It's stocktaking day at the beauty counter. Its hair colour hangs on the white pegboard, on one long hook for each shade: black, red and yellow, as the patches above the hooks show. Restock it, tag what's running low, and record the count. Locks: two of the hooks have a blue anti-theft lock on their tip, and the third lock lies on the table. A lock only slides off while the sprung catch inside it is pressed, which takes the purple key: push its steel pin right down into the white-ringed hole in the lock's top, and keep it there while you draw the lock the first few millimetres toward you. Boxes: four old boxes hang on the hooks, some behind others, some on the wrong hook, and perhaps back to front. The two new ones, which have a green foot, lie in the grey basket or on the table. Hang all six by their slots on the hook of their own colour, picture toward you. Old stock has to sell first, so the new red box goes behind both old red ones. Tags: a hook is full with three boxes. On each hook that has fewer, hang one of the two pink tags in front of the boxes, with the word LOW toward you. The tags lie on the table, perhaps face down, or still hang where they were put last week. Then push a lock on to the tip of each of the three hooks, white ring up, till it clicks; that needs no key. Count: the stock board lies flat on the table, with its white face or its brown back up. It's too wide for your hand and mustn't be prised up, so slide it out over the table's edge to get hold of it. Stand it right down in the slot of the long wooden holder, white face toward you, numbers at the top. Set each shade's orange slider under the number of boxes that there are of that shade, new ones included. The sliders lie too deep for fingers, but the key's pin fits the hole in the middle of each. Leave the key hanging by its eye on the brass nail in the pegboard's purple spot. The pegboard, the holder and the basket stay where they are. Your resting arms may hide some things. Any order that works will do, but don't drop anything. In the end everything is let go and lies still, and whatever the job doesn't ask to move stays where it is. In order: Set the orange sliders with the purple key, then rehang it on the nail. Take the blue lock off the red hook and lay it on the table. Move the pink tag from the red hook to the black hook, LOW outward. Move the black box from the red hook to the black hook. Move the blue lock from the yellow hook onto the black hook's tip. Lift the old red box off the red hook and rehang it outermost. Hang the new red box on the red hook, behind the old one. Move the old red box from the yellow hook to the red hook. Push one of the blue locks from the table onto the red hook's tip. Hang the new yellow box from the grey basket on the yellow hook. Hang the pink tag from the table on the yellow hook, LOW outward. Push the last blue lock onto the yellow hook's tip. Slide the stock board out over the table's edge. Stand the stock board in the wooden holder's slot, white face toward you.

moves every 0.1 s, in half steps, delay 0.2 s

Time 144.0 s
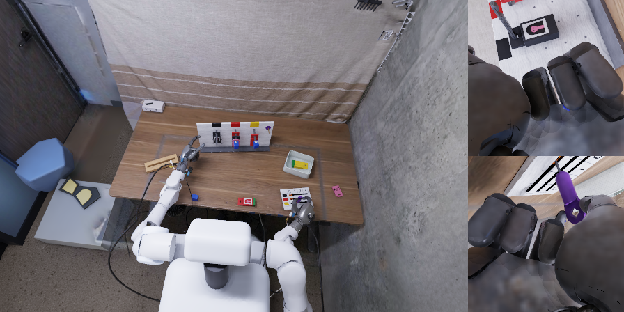C557 R591829392493548587400503491023e560780253 L455803465591483538473545585094e404783328

hold
R498500500
R496498500
R496490498
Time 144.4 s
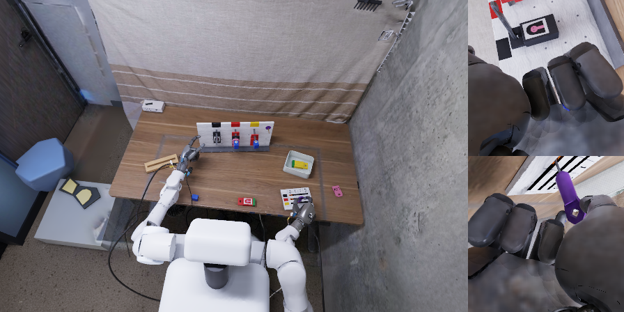C557 R592829392493548587400503491023e561780253 L455803465591483538473545585094e404783328

R496482498
R490482505
R487486513
R476492528
R470494534
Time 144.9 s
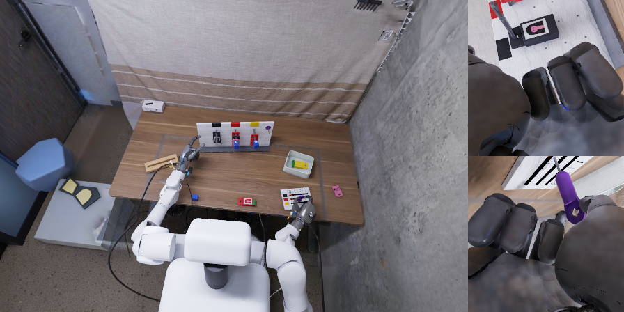C557 R591826393494549587400503491023e560781254 L455803465591483538473545585094e404783328

R472498530
R478502524
R481504519
R483502517
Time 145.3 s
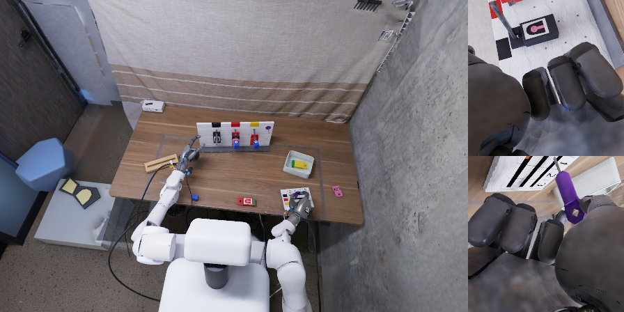C557 R586825398493548587400503491023e559783258 L455803465591483538473545585094e404783328

R487502513
R491502509
R491504509
R489506511
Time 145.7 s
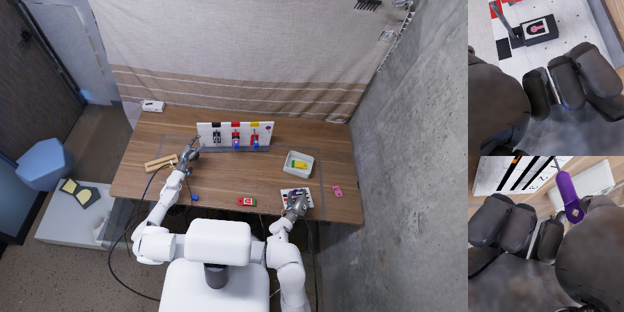C557 R584826401493548587400503491023e558785261 L455803465591483538473545585094e404783328

R489506511
R492506507
R496504502
hold
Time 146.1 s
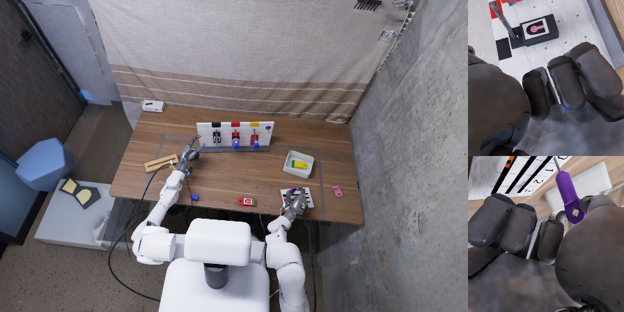C557 R583826403493548587400503491023e558786263 L455803465591483538473545585094e404783328

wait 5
R500502500
R500506500
R500506500
R498506500
R498506500
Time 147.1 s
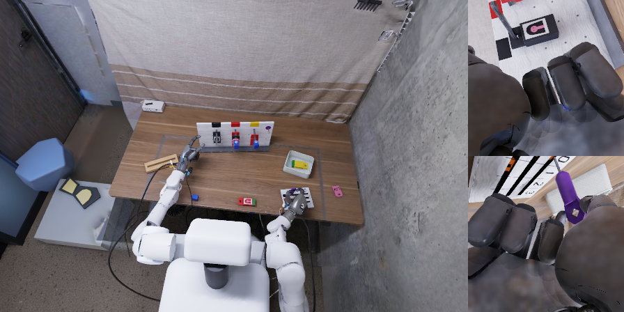C557 R583828403494549587400503491023e557786263 L455803465591483538473545585094e404783328

R498508500
R500506500
R500506500
R500504500
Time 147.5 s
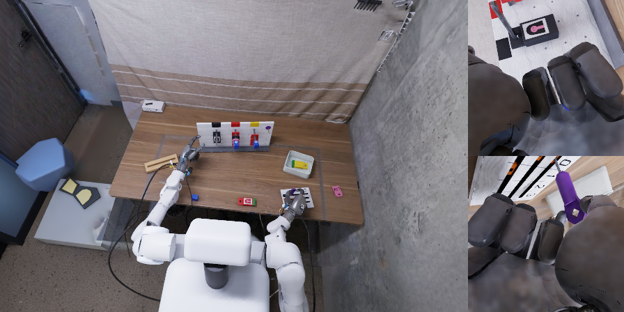C557 R582829403494548587400503491023e557786263 L455803465591483538473545585094e404783328

R502502500
R506500502
R512500501
R520500502
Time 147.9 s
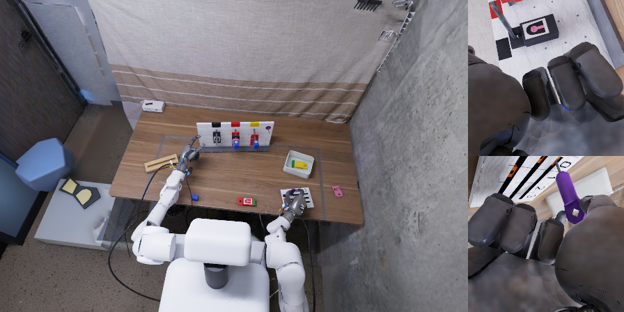C557 R583829403493548587400503491023e558786263 L455803465591483538473545585094e404783328

R528500504
R534498503
R536498503
R536498501
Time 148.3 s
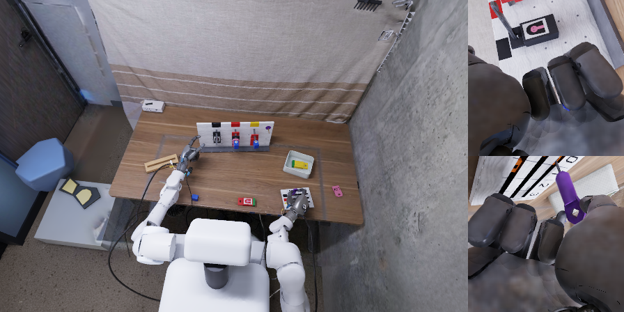C557 R587829403493548587400502491023e559786263 L455803465591483538473545585094e404783328

R536498503
R534498503
R528498502
R522498502
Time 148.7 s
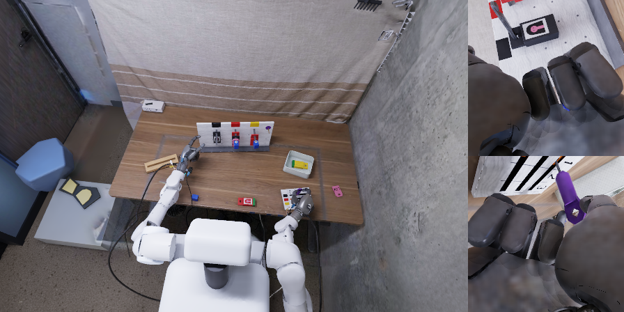C557 R594829404493548587400502491023e562785264 L455803465591483538473545585094e404783328

R514498501
R514498501
R514498501
R518498503
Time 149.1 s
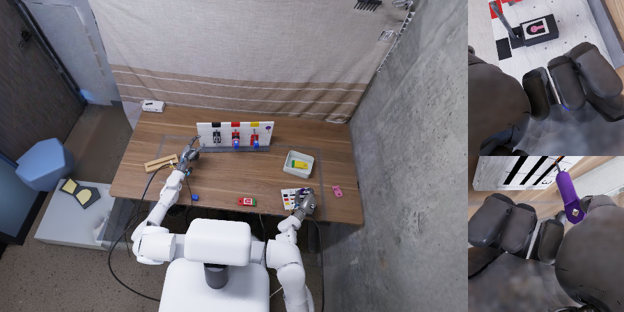C557 R596829404493548587400502491023e563785264 L455803465591483538473545585094e404783328

R518500503
R514498501
R506498502
hold
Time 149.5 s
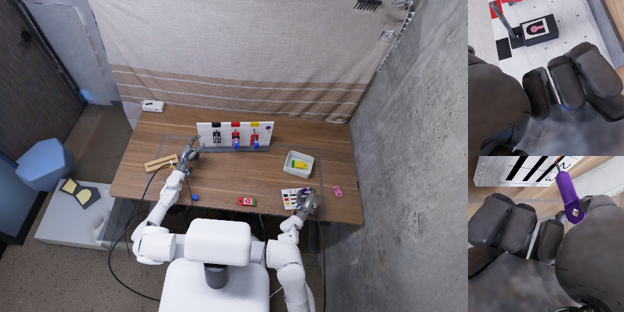C557 R599829404493548587400503491023e564785264 L455803465591483538473545585094e404783328

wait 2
R504498500
R506498500
R502498500
R498498500
R498490498
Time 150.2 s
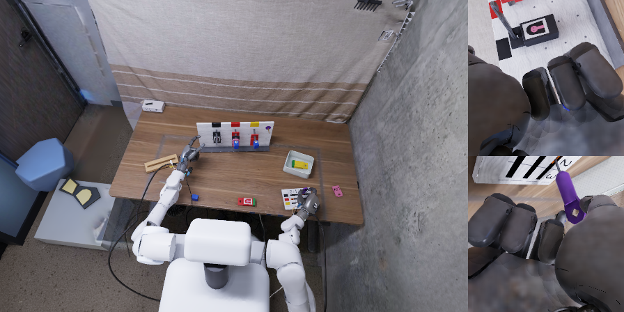C557 R600829405493548587400503491023e564785264 L455803465591483538473545585094e404783328

R498482498
R487482493
R477486488
R460496479
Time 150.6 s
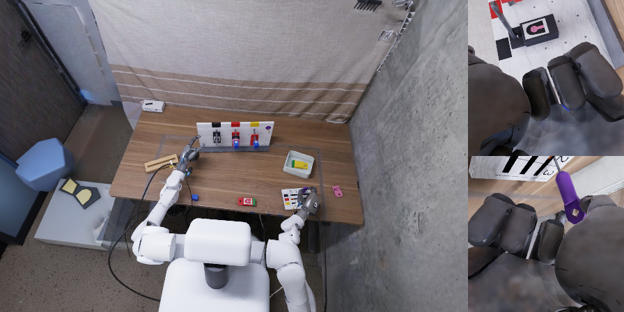C557 R599826404494548587400503491023e564785263 L455803465591483538473545585094e404783328

R452502476
R458506479
R467504482
R473502484
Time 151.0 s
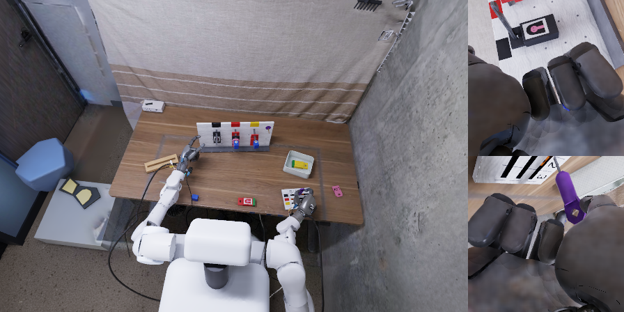C557 R592825401493548587400503491023e562784261 L455803465591483538473545585094e404783328

R475504486
R479504488
R485504491
R487506491
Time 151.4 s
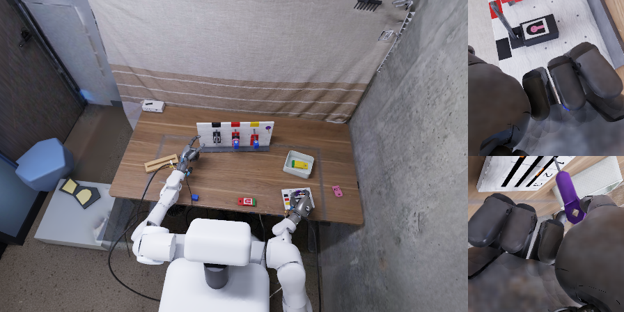C557 R587825399493548587400503491023e560784259 L455803465591483538473545585094e404783328

R487506491
R485508491
R485506491
R489504493
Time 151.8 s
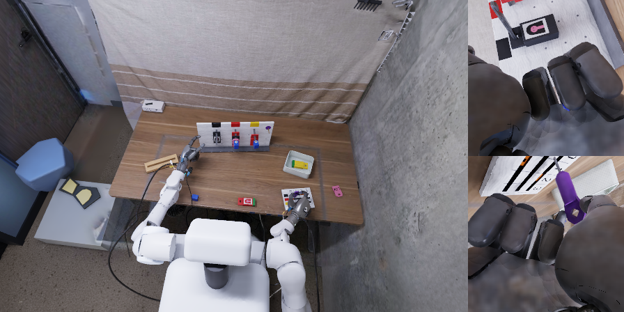C557 R585826397494548587400503491023e559784258 L455803465591483538473545585094e404783328

R494502496
hold
hold
hold
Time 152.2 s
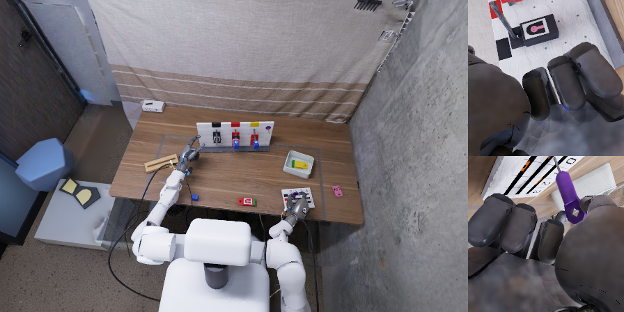C557 R584827397493548587400503491023e558783257 L455803465591483538473545585094e404783328

R500502498
R502506498
R502508498
R504510498
R504510500
R502510500
R502508502
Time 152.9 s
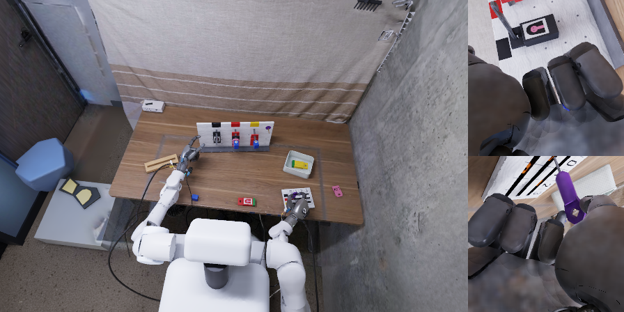C557 R584828397493548587400503491023e558784257 L455803465591483538473545585094e404783328

R500506502
R502504502
hold
R508500501
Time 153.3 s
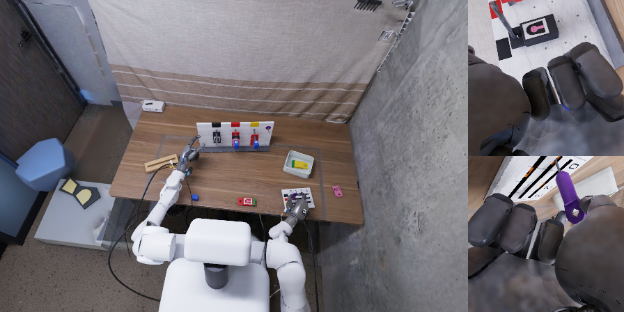C557 R584829397493548587400503491023e558784258 L455803465591483538473545585094e404783328

R512500501
R520500502
R526500504
R534500503
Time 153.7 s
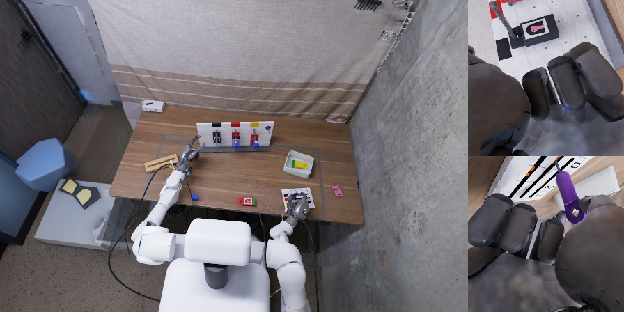C557 R586829397493548587400502491023e559783258 L455803465591483538473545585094e404783328

R536498503
R536498503
R536498505
R536498505
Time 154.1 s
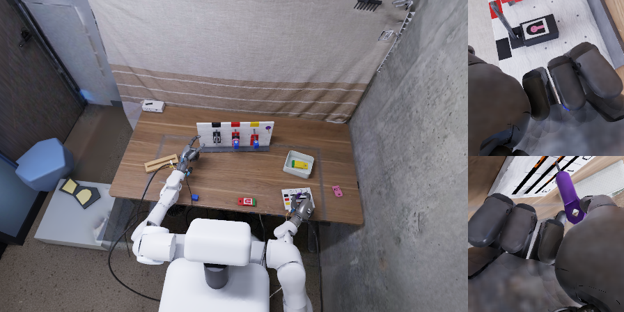C557 R592829397493548587400502491023e561783258 L455803465591483538473545585094e404783328

R536498505
R536498505
R536498503
R536498503
